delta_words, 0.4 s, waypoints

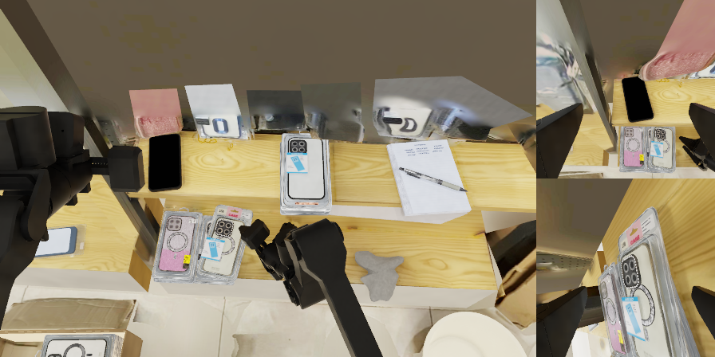R -55 1019 394, -62 47 62, 40 88 -26, 86. L -272 557 358, 3 64 77, 100 1 -4, 86. Camera 1100, -1 87 49, 100 1 0

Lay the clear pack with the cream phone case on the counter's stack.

R right 5 down 3 away 10 ccw 1 L right 0
